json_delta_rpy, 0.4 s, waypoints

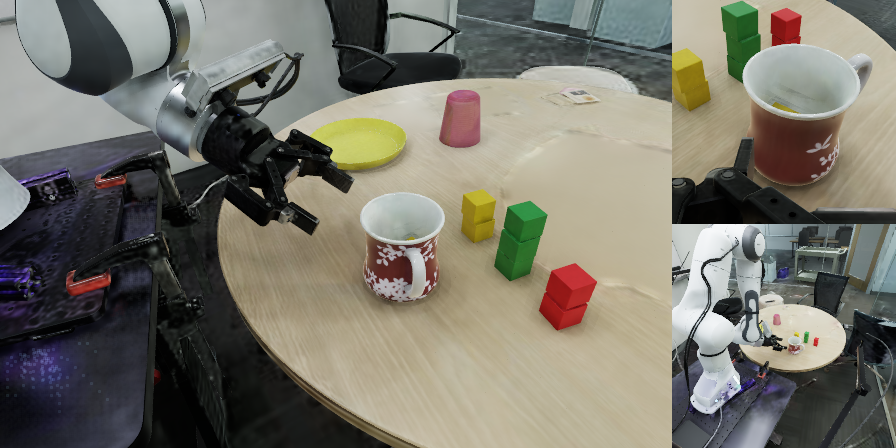R 405 -114 97, 63 -64 -44, -70 -72 4, 87. Camera 306 -496 375, 20 77 -61, 95 -31 -9

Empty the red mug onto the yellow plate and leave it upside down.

{"arm": {"position": {"x": 7.4, "y": 3.5, "z": -6.3}, "rotation": {"roll": 0.1, "pitch": -2.6, "yaw": 2.5}}}
